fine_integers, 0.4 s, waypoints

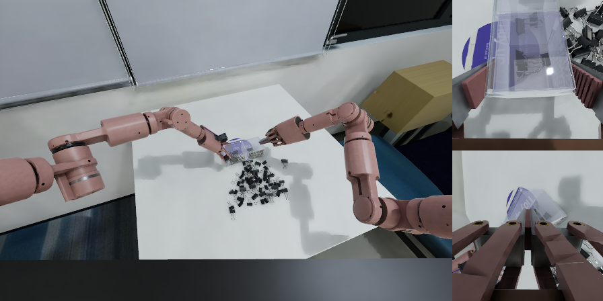R 616 -150 78, 38 55 -74, -40 -62 -67, 0. L 591 -27 31, 18 -63 -76, -96 -27 0, 69. Base. Camera 59 0 658, 66 0 -75, 0 -100 -1
61596,-14953,7817,-23241,6983,-2881,0,59124,-2696,3060,20775,-15719,7716,6938,0,0,0

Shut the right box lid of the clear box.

61364,-14896,7625,-23239,6991,-2876,0,59119,-2724,3071,20774,-15700,7720,5802,1,2,1
